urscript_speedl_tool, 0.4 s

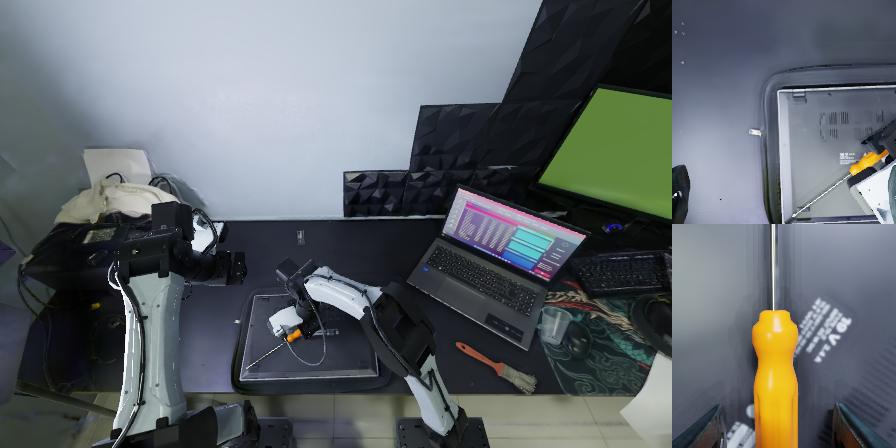R -120 804 317, -21 97 -14, -57 -1 82, 52. L -277 553 351, 3 89 46, 100 -2 -2, 98. Camera 852, -2 75 66, 100 3 0

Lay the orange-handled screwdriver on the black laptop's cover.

speedl(in_tool([-0.001, -0.002, 0.005, 0.01, 0.00, 0.00]), a=5) # right
rq_move(121) # right
speedl(in_tool([0.000, 0.000, 0.000, 0.00, 0.00, 0.00]), a=5) # left
rq_move(0) # left
